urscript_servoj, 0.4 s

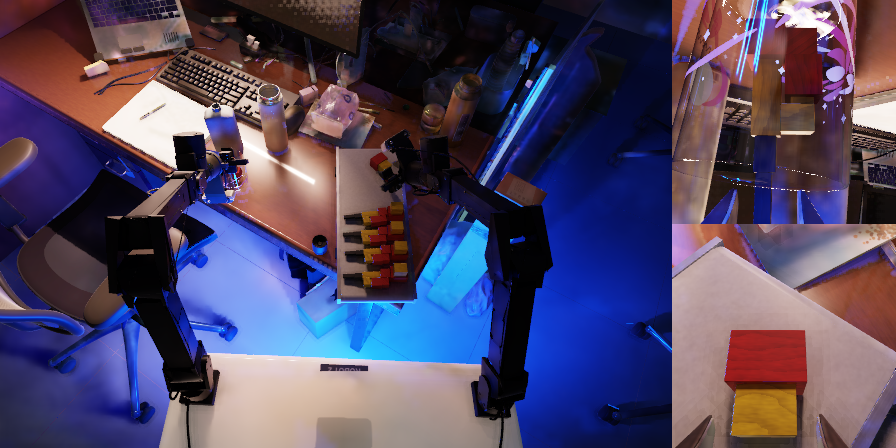R joints 15 122 88 -6 -19 -17, 540 -98 59, 59 52 -62, 66 -75 0, 49. L joints 5 104 70 0 10 178, 525 322 109, 81 -9 -58, 2 99 -13, 29. Camera -137 27 897, 52 1 -86, 4 -100 1
servoj([0.2652, 2.1297, 1.5402, -0.1078, -0.3366, -0.3030]) # right
rq_move(113) # right
servoj([0.0955, 1.8232, 1.2270, 0.0063, 0.1751, 3.0986]) # left
rq_move(170) # left

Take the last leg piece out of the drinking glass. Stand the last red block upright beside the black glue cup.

servoj([0.2756, 2.1567, 1.5587, -0.0831, -0.3249, -0.2857]) # right
rq_move(209) # right
servoj([0.0898, 1.8583, 1.2475, 0.0480, 0.1727, 3.0974]) # left
rq_move(255) # left
